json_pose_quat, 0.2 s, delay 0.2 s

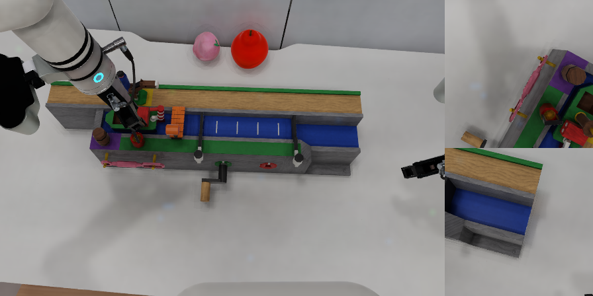R 342 -275 170, 20 7 -98, 34 -94 0, 39. L 391 202 209, 10 -15 -98, 85 52 1, 29. Camera 112 40 771, 38 2 -93, 6 -100 0
{"right": {"position": [0.342, -0.275, 0.170], "rotation": [0.019, -0.980, -0.169, -0.105], "gripper": 0.039}, "left": {"position": [0.391, 0.202, 0.209], "rotation": [0.079, 0.488, 0.868, -0.040], "gripper": 0.029}}

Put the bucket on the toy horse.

{"right": {"rotation": [0.018, -0.980, -0.169, -0.106], "gripper": 0.040}, "left": {"position": [0.385, 0.216, 0.187], "rotation": [0.076, 0.483, 0.872, -0.042], "gripper": 0.030}}
